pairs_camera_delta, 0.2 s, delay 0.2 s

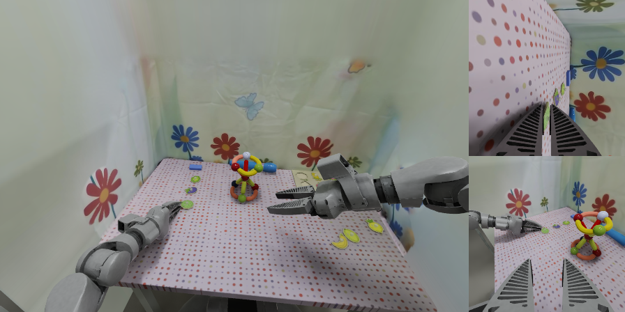R 122 133 542, -74 25 62, 50 -39 77, 59. L -224 196 746, 21 -14 97, 10 -98 -16, 12. Base. Camera 587, 0 -84 -54

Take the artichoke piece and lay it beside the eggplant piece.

R: rotation rx=+0.0 ry=+0.1 rz=+0.0 grip=+1 | L: position x=-26 y=-6 z=-40 rotation rx=+0.1 ry=+0.0 rz=-0.2 grip=+3 | base forward=+0 left=+0 turn_left=+0.0
